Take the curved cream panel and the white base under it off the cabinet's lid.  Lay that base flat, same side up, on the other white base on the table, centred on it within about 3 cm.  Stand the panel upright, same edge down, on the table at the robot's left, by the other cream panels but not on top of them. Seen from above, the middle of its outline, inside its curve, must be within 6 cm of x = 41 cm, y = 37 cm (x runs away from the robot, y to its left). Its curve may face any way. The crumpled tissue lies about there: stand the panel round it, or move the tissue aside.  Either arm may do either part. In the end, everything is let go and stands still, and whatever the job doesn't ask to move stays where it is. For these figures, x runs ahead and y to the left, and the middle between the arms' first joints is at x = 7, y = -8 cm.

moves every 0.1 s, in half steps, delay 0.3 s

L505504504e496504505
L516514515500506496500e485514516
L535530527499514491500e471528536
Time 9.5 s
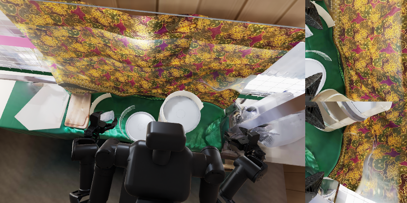C570 R630787309480559578597504522095e581763204 L439789335532559574592499461095e431747205

L551546540498522488500e457540554
L570560547495528490500e447546574
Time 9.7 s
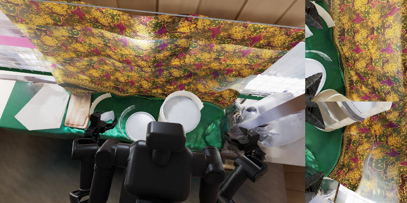C570 R630787309480559578597504522095e581763204 L439789336533559574592498461095e431747206

L579574551494534493500e441546591
L587588547493540497500e437542604
